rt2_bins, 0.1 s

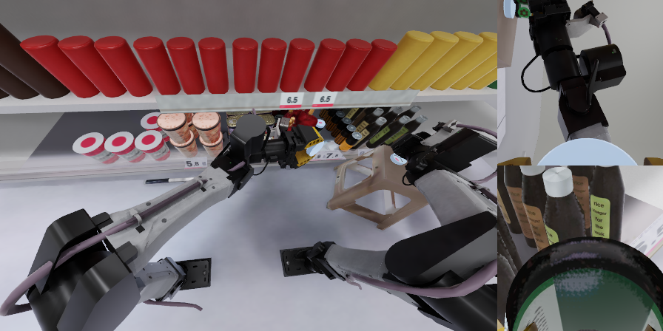R 318 -589 213, 66 -65 -37, -72 -70 -5, 44. L 277 -187 290, 3 -100 3, 14 4 99, 46. Camera 77 11 572, 48 -8 -87, -9 -100 4

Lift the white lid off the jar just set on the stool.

0 128 128 128 128 128 128 166 128 128 128 128 129 128 164
